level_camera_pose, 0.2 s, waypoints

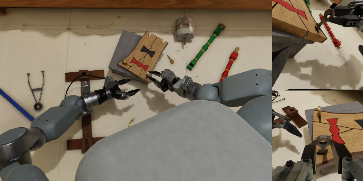R 60 1042 304, -74 50 45, 52 0 85, 24. L -3 1067 264, 90 21 38, 42 -67 -62, 100. Camera 1203, 0 98 22, 100 0 0
R515760326426550545552500585024 L499767316590521538542433438100

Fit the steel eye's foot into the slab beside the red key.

R515761326426550545552500586000 L499767316590521538542433439101
